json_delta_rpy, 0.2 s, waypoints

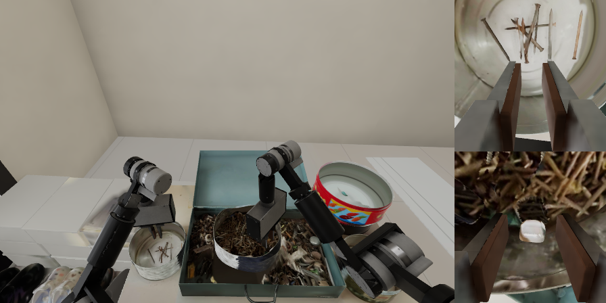R 526 -128 139, -8 -11 -99, 74 -67 1, 29. L 552 236 128, 0 0 -100, 14 -99 0, 13. Base. Camera 130 -2 777, 81 1 -59, 1 -100 0

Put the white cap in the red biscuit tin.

{"right": {"position": {"x": 0.1, "y": 0.2, "z": -1.6}, "rotation": {"roll": 0.0, "pitch": 0.0, "yaw": -0.1}, "grip": 0.41}, "left": {"position": {"x": 0.0, "y": 0.0, "z": 0.1}, "grip": 0.16}}
